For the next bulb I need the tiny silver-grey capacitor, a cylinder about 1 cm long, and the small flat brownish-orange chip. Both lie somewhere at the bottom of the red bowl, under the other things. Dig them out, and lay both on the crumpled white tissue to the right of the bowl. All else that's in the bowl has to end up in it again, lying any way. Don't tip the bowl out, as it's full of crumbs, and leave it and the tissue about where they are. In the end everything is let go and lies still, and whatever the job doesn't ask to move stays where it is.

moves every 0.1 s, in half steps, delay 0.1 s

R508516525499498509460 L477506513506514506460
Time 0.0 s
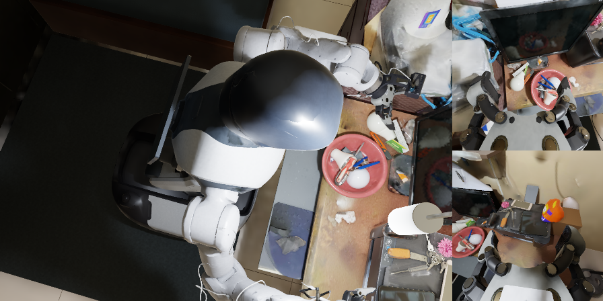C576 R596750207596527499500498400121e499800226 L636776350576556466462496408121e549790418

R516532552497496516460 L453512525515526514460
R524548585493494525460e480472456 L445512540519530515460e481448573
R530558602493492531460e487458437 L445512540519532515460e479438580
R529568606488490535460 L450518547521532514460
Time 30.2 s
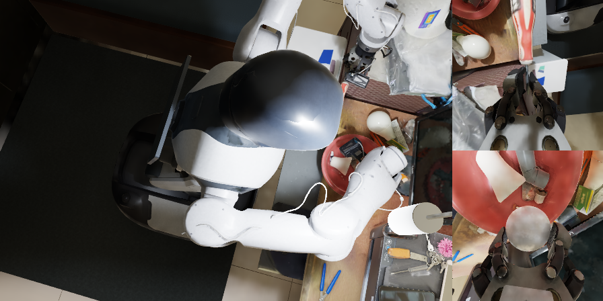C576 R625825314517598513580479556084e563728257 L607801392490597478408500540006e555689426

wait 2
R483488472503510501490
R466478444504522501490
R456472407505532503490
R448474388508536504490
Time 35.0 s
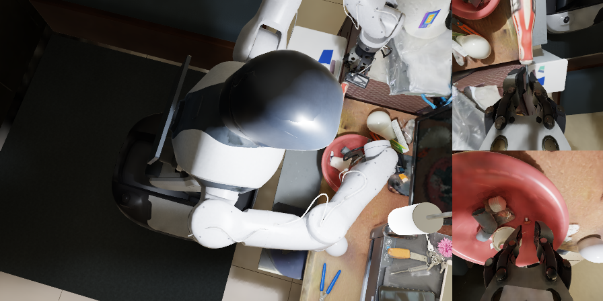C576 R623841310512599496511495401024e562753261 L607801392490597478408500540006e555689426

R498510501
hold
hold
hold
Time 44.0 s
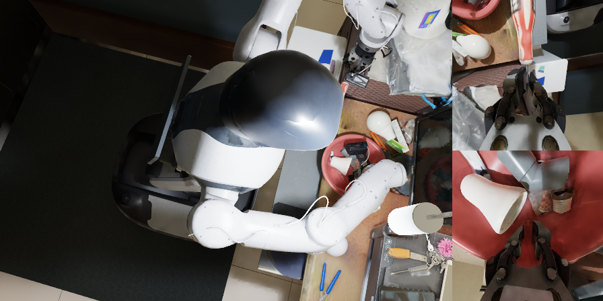C576 R620845313496598518599502515015e562755259 L607801392490597478408500540006e555689426

R498512501e502494508
R498510501e502492508
R503506497
R504506501
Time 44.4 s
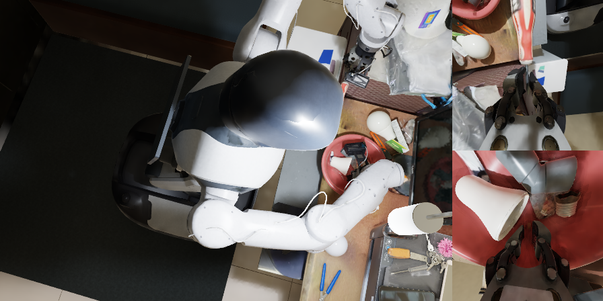C576 R620847314495598518599502515015e562755261 L607801392490597478408500540006e555689426

R503508501
R498510501
R500500500
R500500500
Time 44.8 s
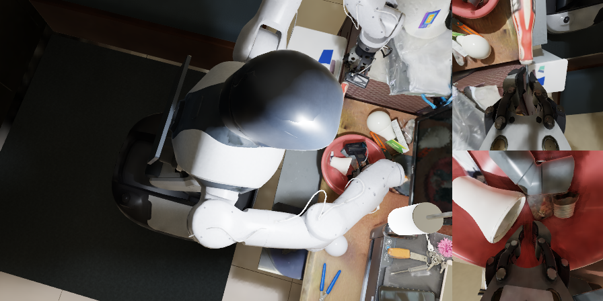C576 R620848314496598519599501515015e562755262 L607801392490597478408500540006e555689426

hold
hold
R500502500500500500485
R500504500500500500485
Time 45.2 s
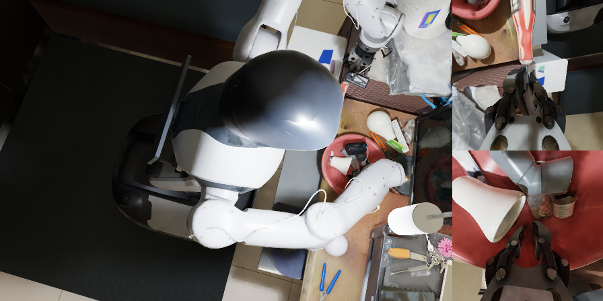C576 R620848314496598518599502515011e562756262 L607801392490597478408500540006e555689426

R500502500500500500494
hold
R498478494
R501452489
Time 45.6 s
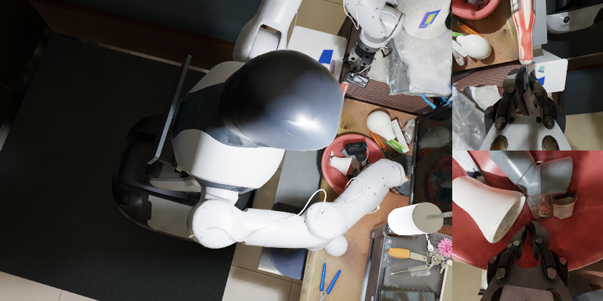C576 R620847314495598518599502515005e562755262 L607801392490597478408500540006e555689426

R508460491
R507482496
R500498500
hold
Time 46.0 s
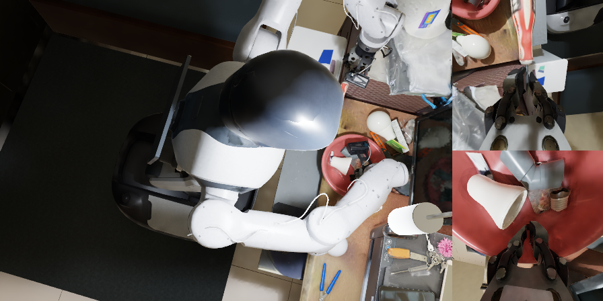C576 R620842313495598518599502515005e562751258 L607801392490597478408500540006e555689426

R503498497
R503498497
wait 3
R502464499
R500432500
R495406478501506497496
R484398457499512498496
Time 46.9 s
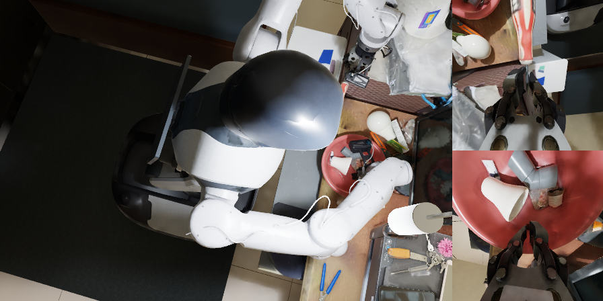C576 R619831312495598519599502513005e562745252 L607801392490597478408500540006e555689426

R472430417499518496496
R459466395499524496496
R447494378498526501496e445496371
R448500380500526500496e435508380
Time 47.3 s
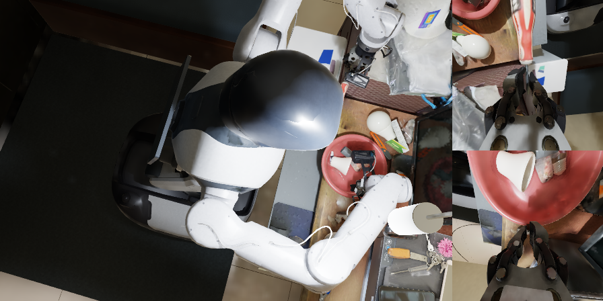C576 R612822293500598517600500498005e556737232 L607801392490597478408500540006e555689426

R453536402502524499496
R459566414500520500496
R469590453501512502496
R484596482
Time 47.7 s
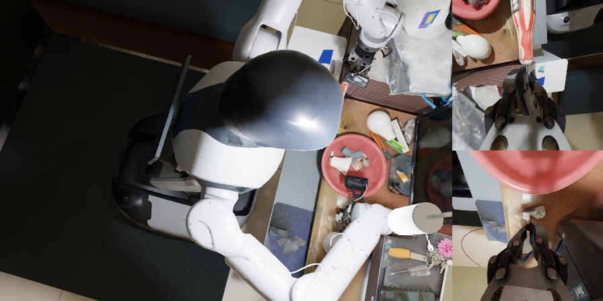C576 R606832276505598518599498484005e548742218 L607801392490597478408500540006e555689426

R489578499
R492560500e500548508
R497542503e498538507
R495534506
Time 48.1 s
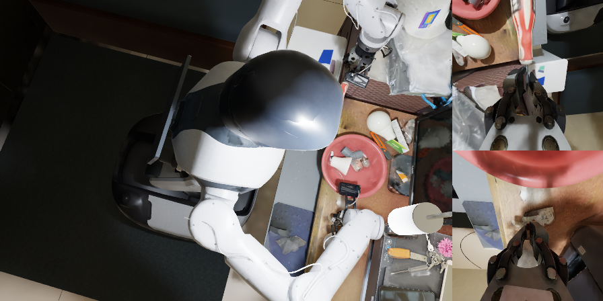C576 R604845276504598518599499483005e547749218 L607801392490597478408500540006e555689426

R497518503501500502514
R497506503501500502511
R499502503500500500508
hold
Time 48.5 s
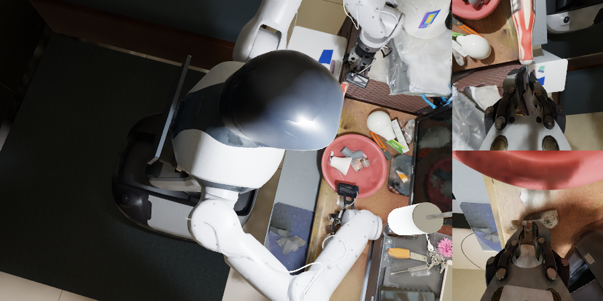C576 R605847276504598518599499483015e547752219 L607801392490597478408500540006e555689426

hold
R497502503
R497502503
hold
hold
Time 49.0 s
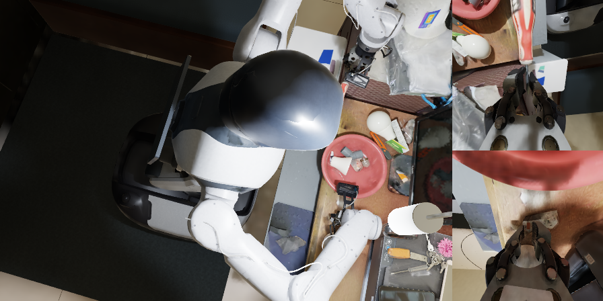C576 R604848276504598518599499483015e547751219 L607801392490597478408500540006e555689426

hold
R498468501
R497438499499498498500
R500406481500496492500
R496392466496494489500
R484420429495488483540
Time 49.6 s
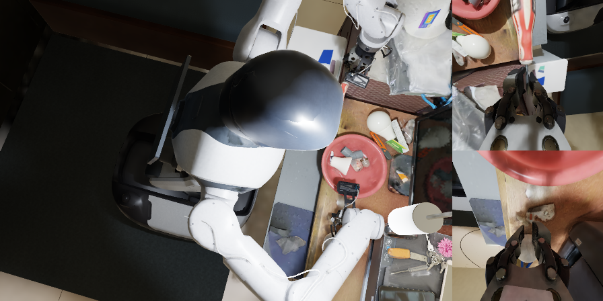C576 R602832273506598517599496486015e541746212 L607801392490597478408500540006e555689426

R477452405495484476540e406492420
R470488398497490482540e403514430
R471506413498494486540
R478520436498496494540
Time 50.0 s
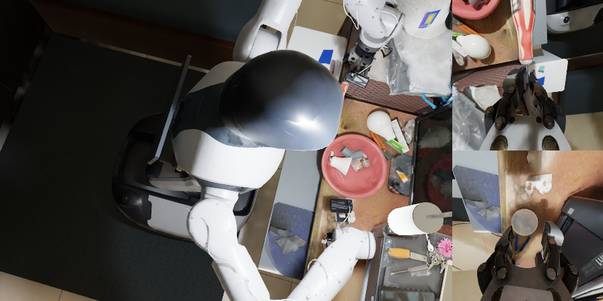C576 R598827258518597515598482497066e529743202 L607801392490597478408500540006e555689426

R482524455500500500525
R493514477500502500509
R497506490
hold
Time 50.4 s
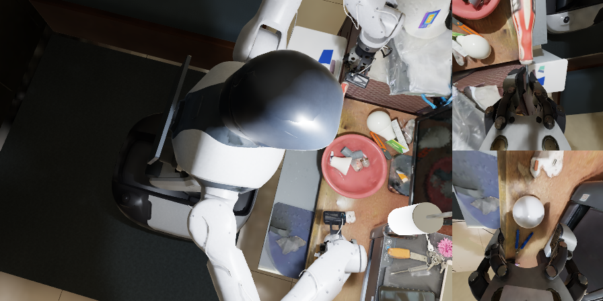C576 R596830251519597514598481498099e522745198 L607801392490597478408500540006e555689426

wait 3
R504520501
R509542503
R507554508
R505554509
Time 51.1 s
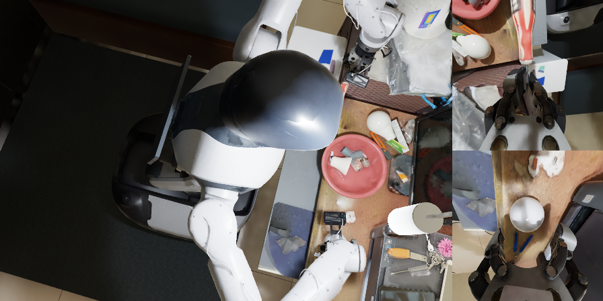C576 R598836251520597514598480497099e524747199 L607801392490597478408500540006e555689426

R505546509
R504538507
R502522506
R499512503
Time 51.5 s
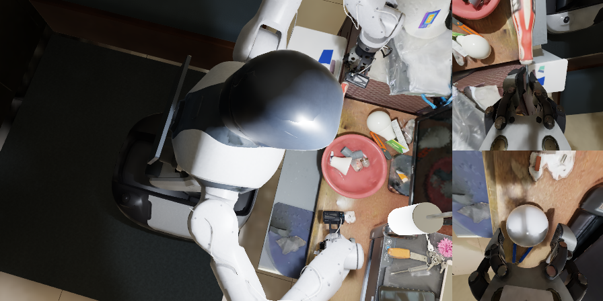C576 R598844252519597514598481497099e527750201 L607801392490597478408500540006e555689426

R501504502500500500460
R500502500500500500460
R500502500500500500460
R500502500500500500460
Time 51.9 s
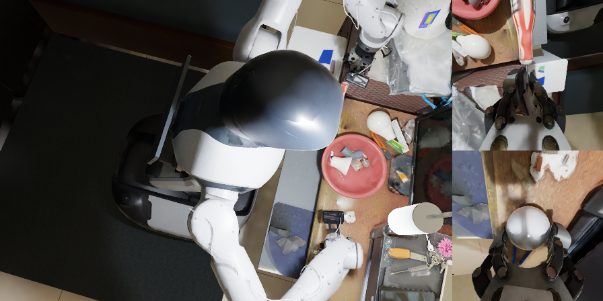C576 R599844252520597514598481497083e527751202 L607801392490597478408500540006e555689426

R500500500500500500460
R500500500500500500460
R500478500
R500454500
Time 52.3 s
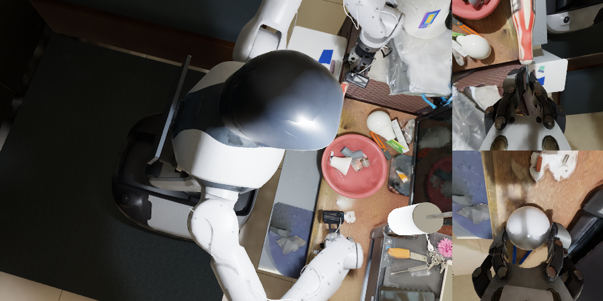C576 R598843252519597514598481497083e527750201 L607801392490597478408500540006e555689426

R504438499
R504434499
R504448499
R506458498
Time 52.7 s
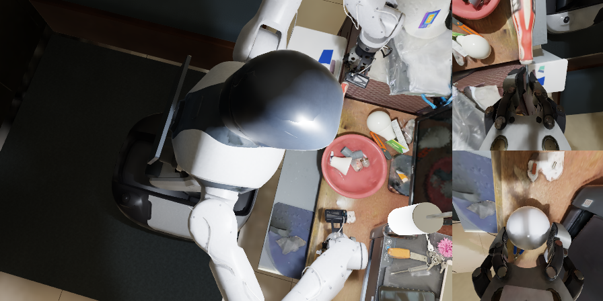C576 R598833252519597515598481497083e525746200 L607801392490597478408500540006e555689426

R502478499
R502490499
hold
hold
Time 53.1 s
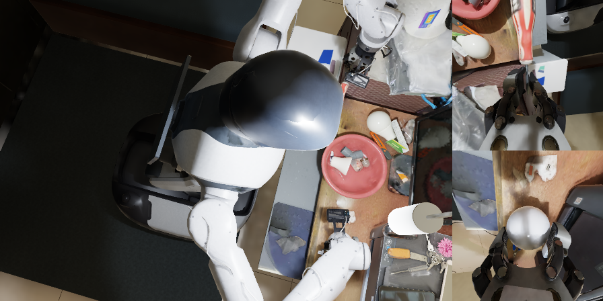C576 R598830252520597514598481497083e526744200 L607801392490597478408500540006e555689426

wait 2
R508476525498494501490
R516454552496490499490
R536452589495482497490
R545462610493478498490
R548478621491478499490
